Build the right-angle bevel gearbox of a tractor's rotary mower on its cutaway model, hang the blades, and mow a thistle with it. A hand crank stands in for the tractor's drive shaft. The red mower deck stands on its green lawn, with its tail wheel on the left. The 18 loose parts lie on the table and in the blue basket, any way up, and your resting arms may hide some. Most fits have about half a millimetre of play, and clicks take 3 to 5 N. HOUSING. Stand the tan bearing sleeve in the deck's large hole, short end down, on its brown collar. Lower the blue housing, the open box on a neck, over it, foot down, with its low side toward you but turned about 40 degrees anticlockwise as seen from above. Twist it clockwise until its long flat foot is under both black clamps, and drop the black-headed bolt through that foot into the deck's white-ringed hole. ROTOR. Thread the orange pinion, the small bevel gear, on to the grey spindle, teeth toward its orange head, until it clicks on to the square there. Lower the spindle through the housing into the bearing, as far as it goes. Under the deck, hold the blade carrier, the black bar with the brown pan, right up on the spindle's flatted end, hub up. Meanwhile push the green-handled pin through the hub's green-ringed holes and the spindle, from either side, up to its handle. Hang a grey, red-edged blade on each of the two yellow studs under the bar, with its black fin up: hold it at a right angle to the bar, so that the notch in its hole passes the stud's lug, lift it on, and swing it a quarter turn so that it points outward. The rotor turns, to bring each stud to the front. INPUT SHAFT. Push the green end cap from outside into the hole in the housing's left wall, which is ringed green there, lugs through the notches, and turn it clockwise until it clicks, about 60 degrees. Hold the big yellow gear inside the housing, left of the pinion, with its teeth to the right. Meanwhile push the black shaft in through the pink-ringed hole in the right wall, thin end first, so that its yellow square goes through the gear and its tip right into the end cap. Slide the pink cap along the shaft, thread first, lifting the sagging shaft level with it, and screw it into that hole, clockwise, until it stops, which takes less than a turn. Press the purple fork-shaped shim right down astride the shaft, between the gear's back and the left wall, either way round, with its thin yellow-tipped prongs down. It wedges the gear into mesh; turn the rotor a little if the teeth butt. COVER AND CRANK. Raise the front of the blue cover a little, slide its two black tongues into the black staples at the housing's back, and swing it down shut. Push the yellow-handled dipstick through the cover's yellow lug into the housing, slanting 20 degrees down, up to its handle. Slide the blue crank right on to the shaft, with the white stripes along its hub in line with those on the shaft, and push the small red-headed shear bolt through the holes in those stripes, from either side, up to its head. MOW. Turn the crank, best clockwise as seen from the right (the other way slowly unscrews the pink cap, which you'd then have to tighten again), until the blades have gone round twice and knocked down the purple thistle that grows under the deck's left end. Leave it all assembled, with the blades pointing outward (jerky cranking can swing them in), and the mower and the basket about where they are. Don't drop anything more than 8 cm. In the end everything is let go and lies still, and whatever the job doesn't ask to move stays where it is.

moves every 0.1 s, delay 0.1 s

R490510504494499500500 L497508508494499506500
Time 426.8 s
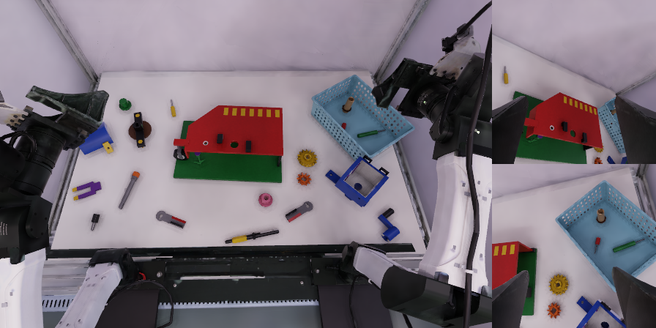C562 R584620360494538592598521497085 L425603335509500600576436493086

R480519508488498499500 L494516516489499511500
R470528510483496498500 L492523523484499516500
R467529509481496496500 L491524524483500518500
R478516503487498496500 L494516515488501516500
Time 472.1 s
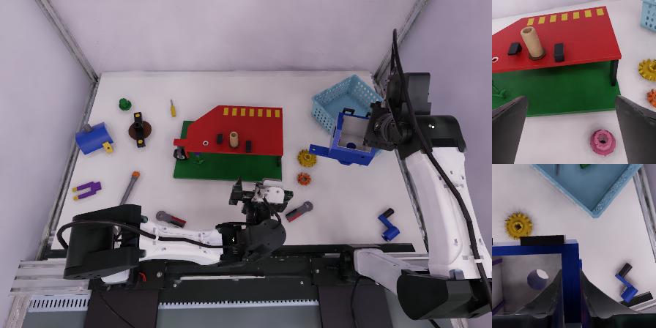C562 R576646346517575563598496479012 L508665324506504600599512494086

R465489518499482503490
R469490515499483502490
R464490517500482503490
R461490518500481504490
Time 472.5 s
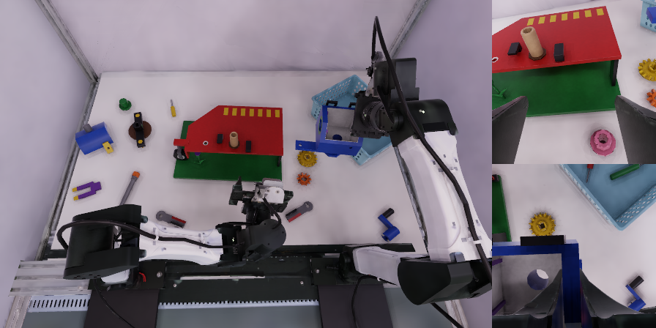C562 R568644351506576565600499492012 L508665324506504600599512494086

R466490516500484503490
R460490517501482504490
R458490516501482504490
R463490514502484504490
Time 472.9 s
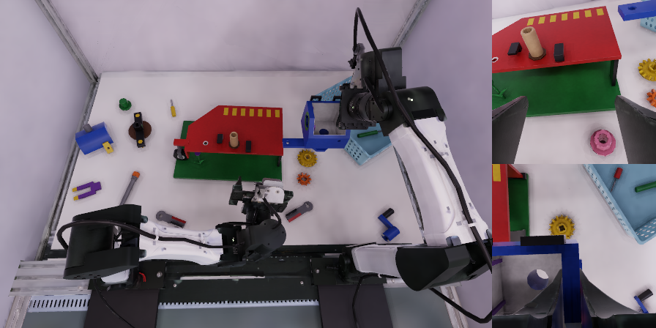C562 R558643356495576564600502505012 L508665324506504600599512494086

R458489515502482505490
R457489515502482505490
R462488514502484504490
R456489513503482504490
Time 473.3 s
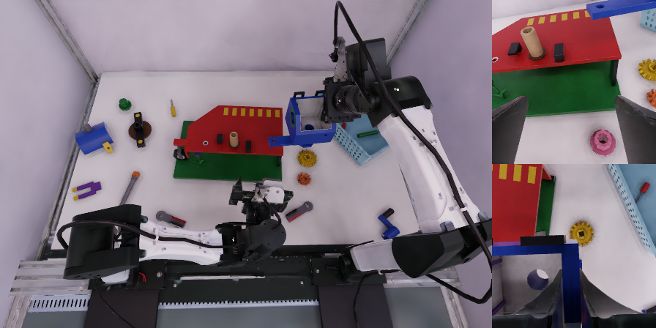C562 R547641360483576563598506519012 L508665324506504600599512494086

R454489512503482505490
R459490510503484504490
R455488511503483505490
R453489511503482504490
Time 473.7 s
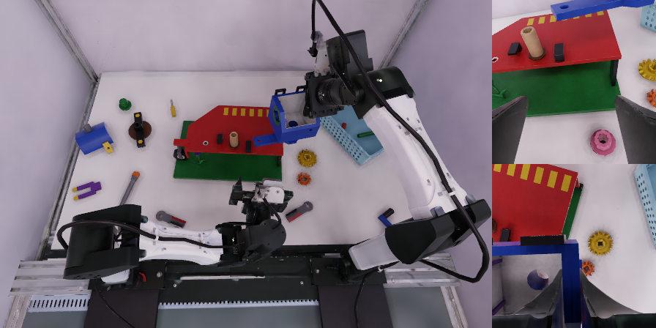C562 R537641362473575561595509530012 L508665324506504600599512494086

R459489509503484504490
R454490508503483504490
R452492506503483503490
R458490506503485503490
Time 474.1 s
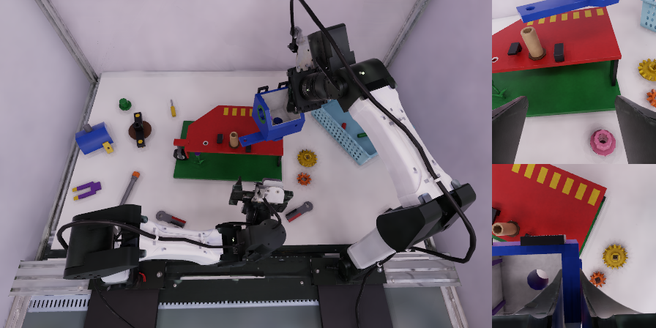C562 R526640365465574558590510542012 L508665324506504600599512494086

R454492506503485502490
R453493506503485501490
R460492506504487500490
R458496505504488498490
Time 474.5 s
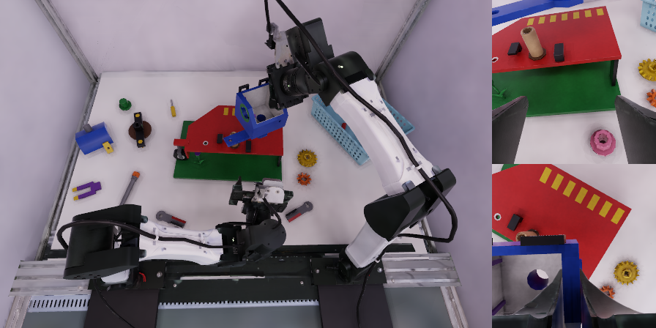C562 R513639367458572555585510552012 L508665324506504600599512494086

R461499505504491496490
R465498507504492495490
R470503505504494495490
R479508502503495494490
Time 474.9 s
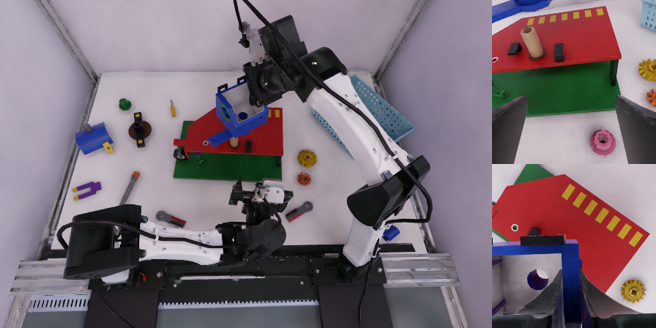C562 R501639369455571554581506559012 L508665324506504600599512494086

R485509501502496495490
R486507502503497496490
R487506503503497497490
R490505503503497498490
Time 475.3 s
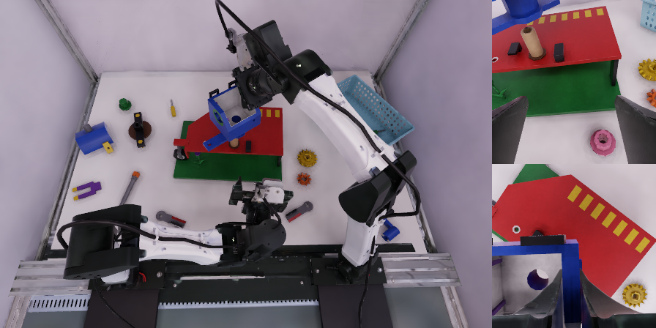C562 R498643369458573553580503559012 L508665324506504600599512494086

R492504502503497499490
R494507502502497499490
R495511501501497499490
R496511499501497499490
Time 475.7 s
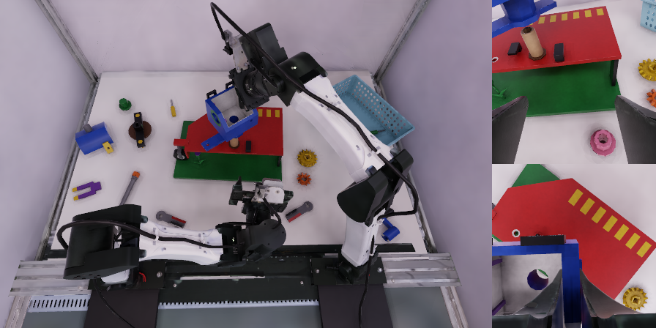C562 R497645370458573554580502560012 L508665324506504600599512494086

R496506499502497499490
R497500499503497500490
R497494498503497501490
R496493498503497501490
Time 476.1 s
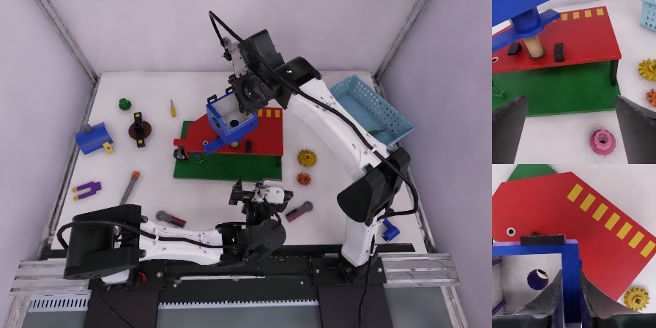C562 R497648370459574553580501560012 L508665324506504600599512494086

R497492497503497501490
R498492497503497500490
R498493497502498500490
R499493496
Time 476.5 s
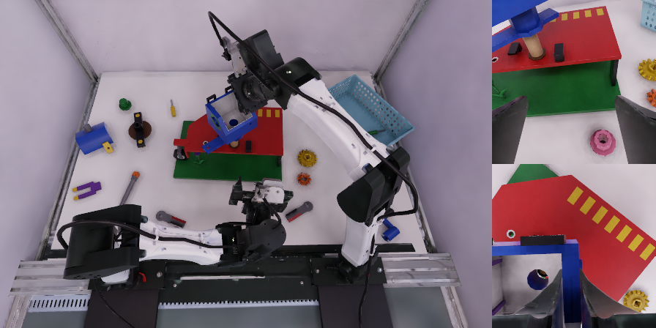C562 R496648370459574554580501561012 L508665324506504600599512494086

R499493497
R501493497
R502494498
R502495499
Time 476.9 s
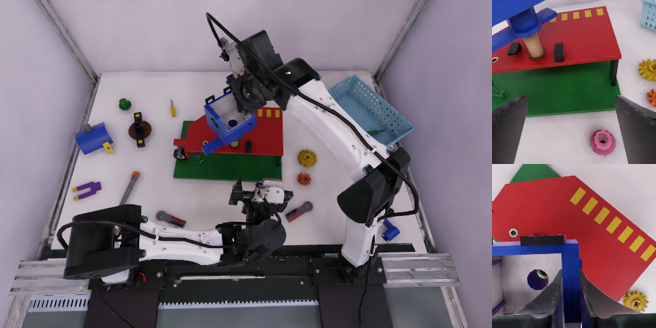C562 R496647370458573554579500562012 L508665324506504600599512494086

hold
hold
R500503501
R500502501
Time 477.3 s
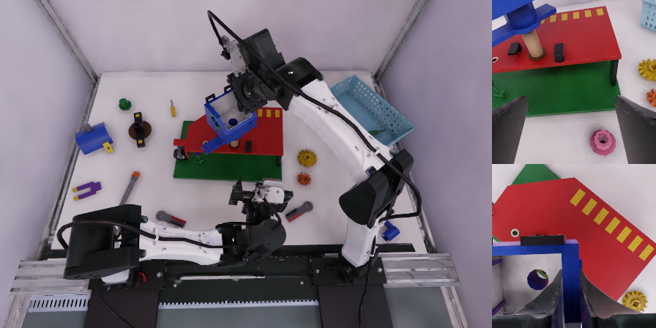C562 R496646369457572554579500562012 L508665324506504600599512494086

R500502500
R500502500
hold
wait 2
R499501502
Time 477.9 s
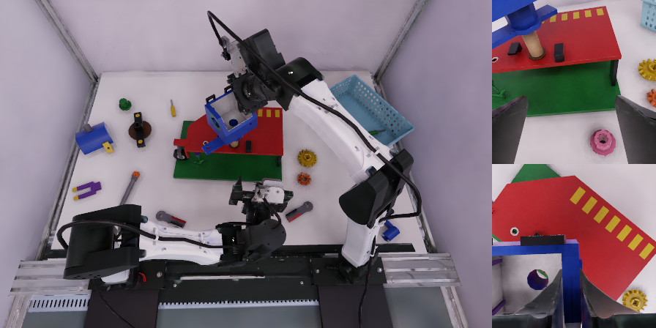C562 R496646369458573554579500562012 L508665324506504600599512494086

R499501502
R499501502
R499503502
R499503501
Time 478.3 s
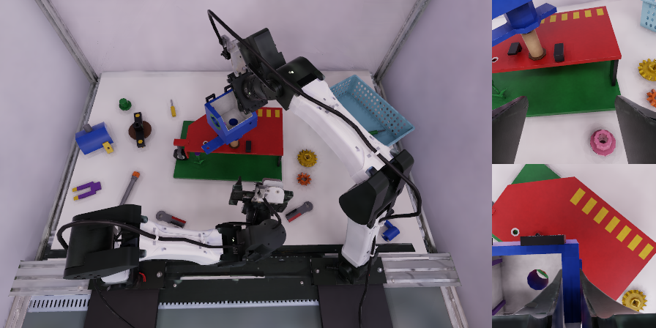C562 R496646369457572554579500562012 L508665324506504600599512494086

R499504501
R499504501
R500506502
R500508502
R500510502
R500513502
R500513502
R500516502
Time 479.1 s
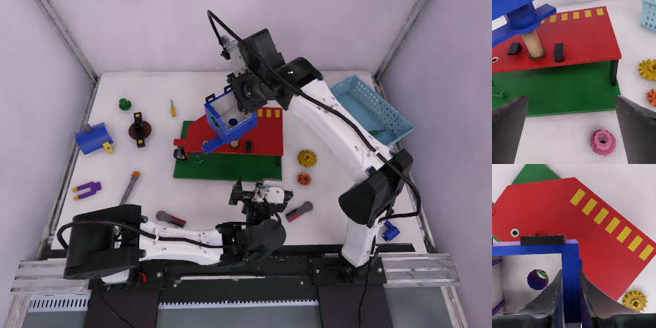C562 R496647369458573554579500562012 L508665324506504600599512494086

R501514501
R500511502
R501508501
R501502501
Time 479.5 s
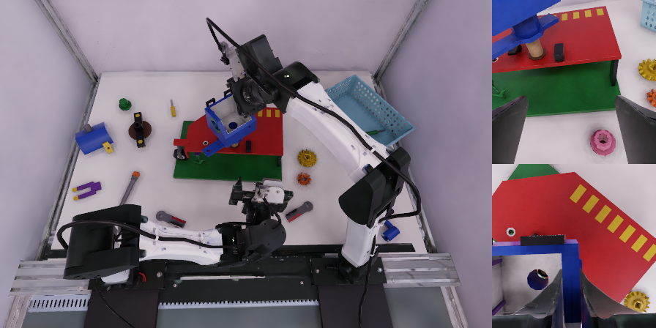C562 R496650370458574553579500562012 L508665324506504600599512494086

R501502501
R502502500
R502503499
R503502499
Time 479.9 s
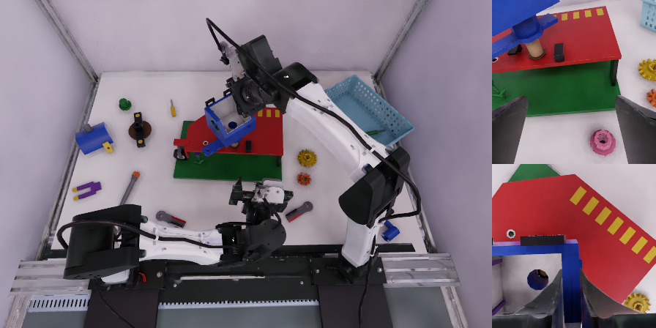C562 R496651370458574553579500562012 L508665324506504600599512494086

R502497499
R502492499502500502490
R501490499503500502490
R501491499
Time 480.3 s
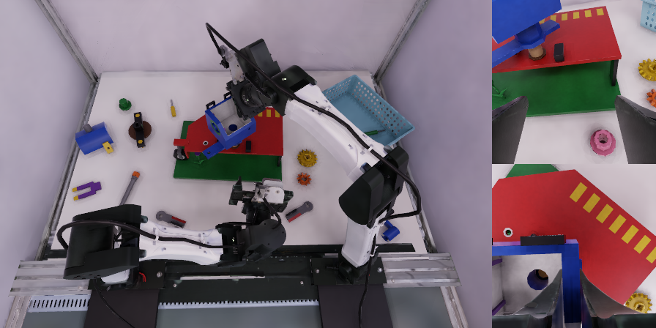C562 R496652370458574553579500562012 L508665324506504600599512494086

R500494499
R500498500
R500502500
R500504500
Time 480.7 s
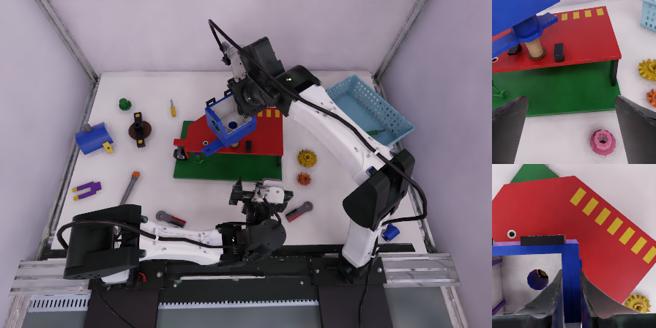C562 R496650370457572555579500562012 L508665324506504600599512494086

R500504500
R500504500
R500504500
R500504500
R500504500
R500504500
R500504500
R500503500
R500503500
R500502500
R500502500
R500508500
R499514500
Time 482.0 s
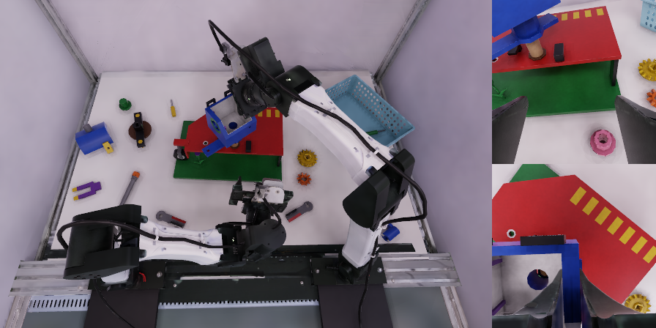C562 R496650370457572555579500562012 L508665324506504600599512494086

R499520500
R499517501
R500510501
R500504500
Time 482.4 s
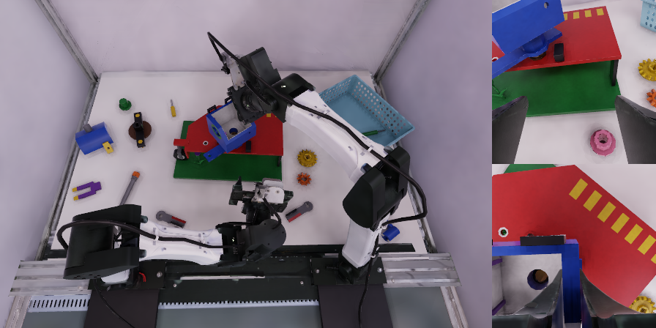C562 R496659370459574553579500561012 L508665324506504600599512494086

R501500500
R501500500
R501499500
R501499499
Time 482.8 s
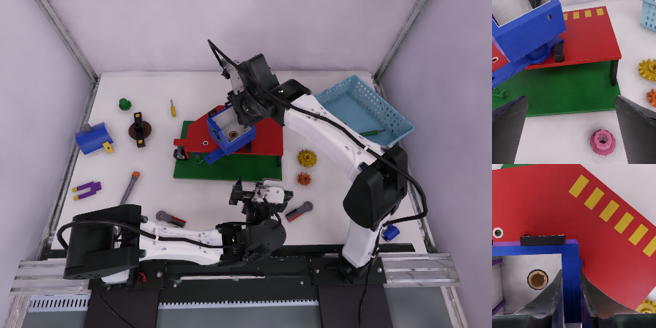C562 R496661370458574553579500561012 L508665324506504600599512494086

R500502499
R500504500
R500503500
R500503500
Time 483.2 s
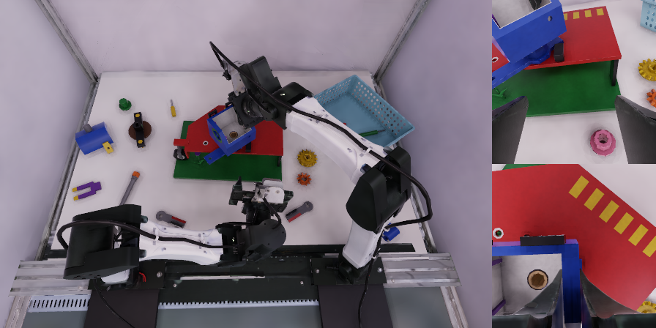C562 R496661370458572554579500561012 L508665324506504600599512494086

R500503500
R500503500
R500503500
R500503500
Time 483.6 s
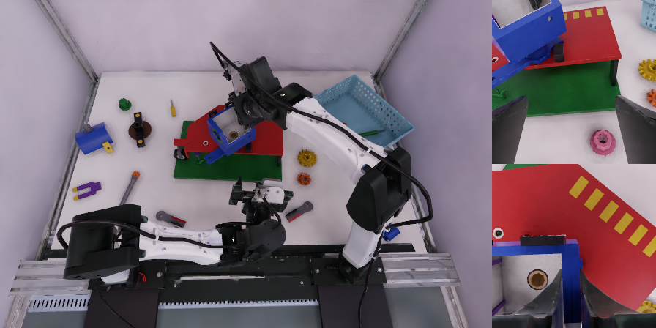C562 R496661370457572555579500561012 L508665324506504600599512494086

R500503501
R500504501
R500503501
R499503500
R499503500
R500503500
R500503501
R501504498498503500490
R501506495497505499490
R502507492496508499490
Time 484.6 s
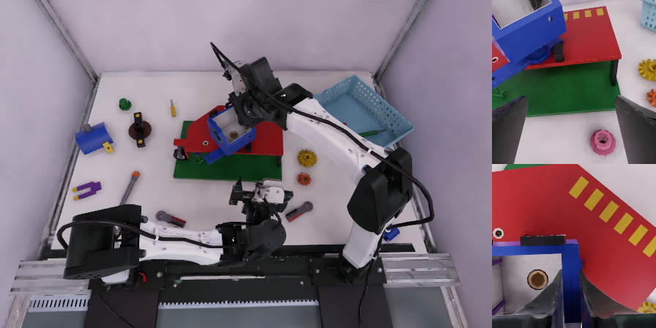C562 R496661370457572555579500561012 L508665324506504600599512494086

R503507493496508499490
R504507492496512499490
R505507491496516499490
R507507491496519499490
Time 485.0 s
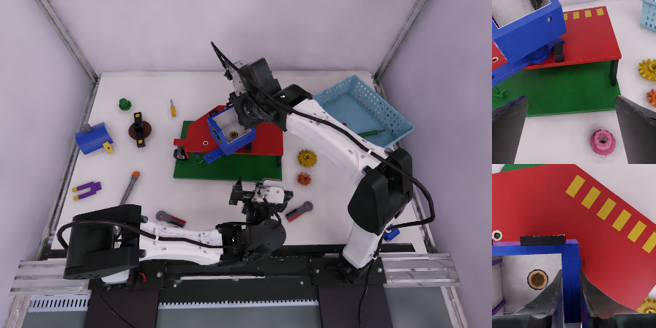C562 R497661369461572558583500556012 L508665324506504600599512494086

R508506490496521499490
R506503491497522500490
R506500492498522501490
R505500494498518501490
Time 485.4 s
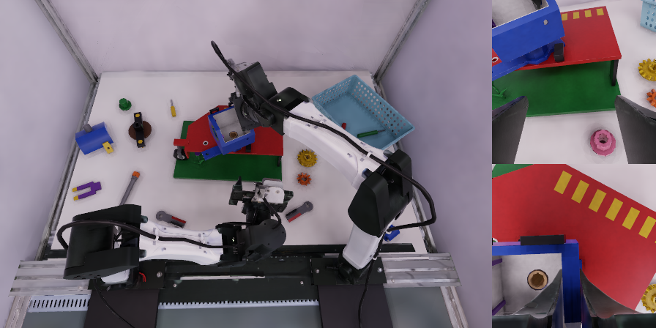C562 R498661368471572563591500541012 L508665324506504600599512494086

R504501494498518500490
R504503494498519500490
R505503493498520500490
R505502493498521500490
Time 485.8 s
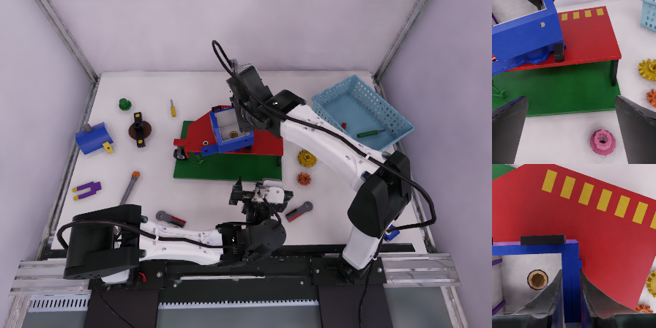C562 R499661367480571567596500528012 L508665324506504600599512494086

R505502493498521500490
R505502493498522499490
R505502493498522499490
R505502493498523499490
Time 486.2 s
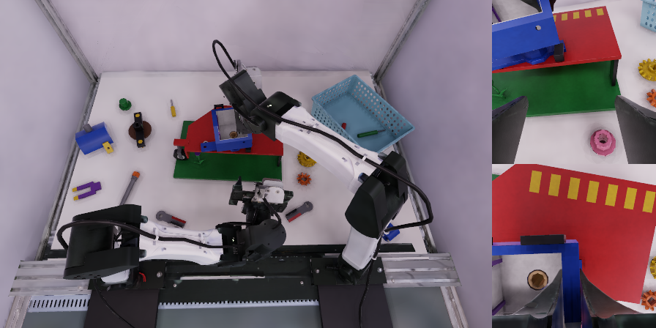C562 R501661366491571569599500513012 L508665324506504600599512494086

R505502492499523499490
R506502492499523499490
R505502494499518499490
R504502496499512499490
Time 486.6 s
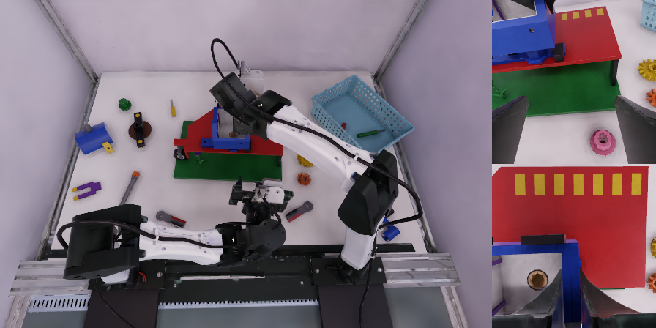C562 R501661364503572570600500496012 L508665324506504600599512494086

R503502497499508499490
R503502497499508499490
R503502497499508499490
R503502497499508499490
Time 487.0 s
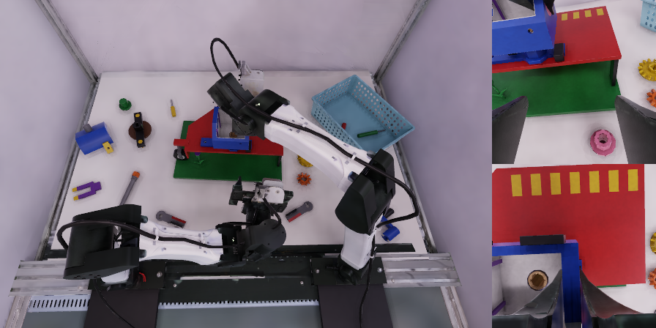C562 R501661364504572569600500494012 L508665324506504600599512494086

R503502497500507499490
R503502497500505500490
R503502498499504500490
R503502498
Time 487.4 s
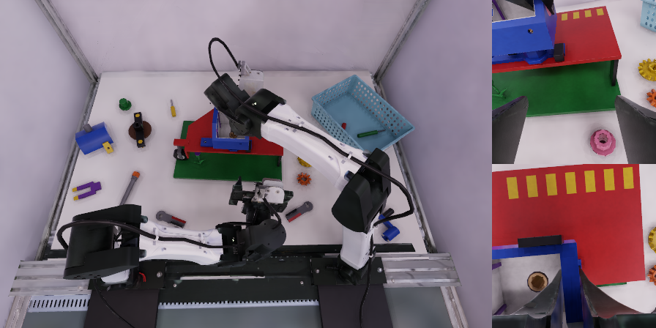C562 R502661364507571570600499490013 L508665324506504600599512494086

R503502498
R502502498
R502502498
R502502498
